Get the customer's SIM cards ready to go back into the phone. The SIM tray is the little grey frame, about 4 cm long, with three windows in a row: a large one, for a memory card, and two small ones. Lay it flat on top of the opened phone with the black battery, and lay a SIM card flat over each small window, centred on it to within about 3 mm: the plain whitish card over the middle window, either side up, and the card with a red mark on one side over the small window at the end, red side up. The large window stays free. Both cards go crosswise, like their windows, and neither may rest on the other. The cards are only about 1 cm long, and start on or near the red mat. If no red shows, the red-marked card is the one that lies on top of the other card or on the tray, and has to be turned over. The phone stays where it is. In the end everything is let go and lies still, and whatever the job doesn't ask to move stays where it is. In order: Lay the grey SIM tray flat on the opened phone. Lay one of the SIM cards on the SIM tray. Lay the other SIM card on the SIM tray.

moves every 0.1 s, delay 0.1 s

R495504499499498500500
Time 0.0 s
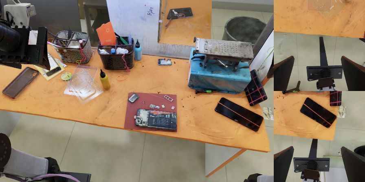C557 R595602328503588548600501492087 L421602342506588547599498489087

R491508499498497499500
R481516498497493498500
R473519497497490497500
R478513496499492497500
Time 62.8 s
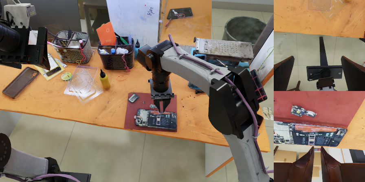C557 R516665336505600494600495498011 L421602342506588547599498489087

R493489498505508503500
R494490500505504503500
R496490500505502503500
R496489500505502503500
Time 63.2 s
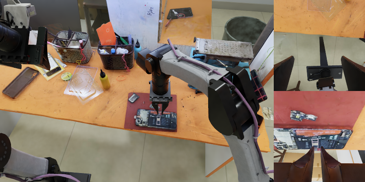C557 R516668335505600494600495492011 L421602342506588547599498489087

R496489500504501503500
R496488500505501503500
R495488501505500503500
R496486500504500502500
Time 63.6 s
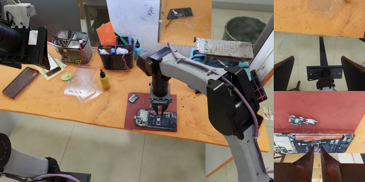C557 R516670335505600494599494491011 L421602342506588547599498489087

R495483501505500503500
R495483502505500503500
R495483501505500503500
R495482501504500503500
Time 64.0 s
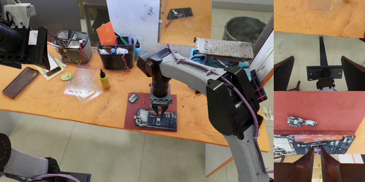C557 R516671335505600494599495491011 L421602342506588547599498489087

R495482501504500503500
R495484501504500503500
R497488501503500502500
R499494501
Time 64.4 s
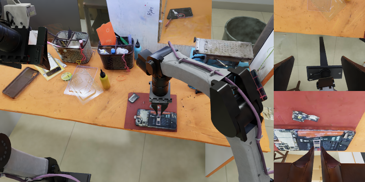C557 R515666335502600498600498491011 L421602342506588547599498489087

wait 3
R500503500
R500506500
R500508500
R501511500
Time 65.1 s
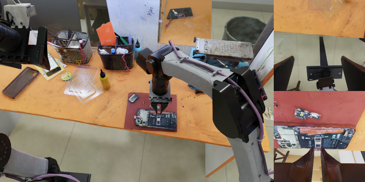C557 R514666336502600499600498491011 L421602342506588547599498489087

R502512499
R502513498
R502514498
R503514498
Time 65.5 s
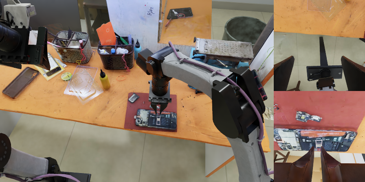C557 R514668336501600499600499491011 L421602342506588547599498489087

R503513498
R502510498
R502510498
R503510498
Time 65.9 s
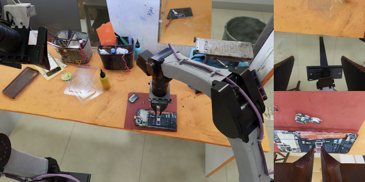C557 R514669336501600499600499491011 L421602342506588547599498489087

R502510498
R502509498
R502508498
R502508499
R502507499
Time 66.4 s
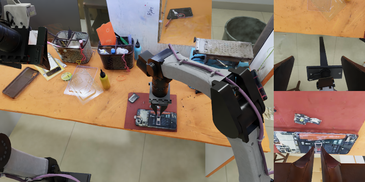C557 R514669335501600499600499491011 L421602342506588547599498489087

R501506499
R501505499
R501503499
hold
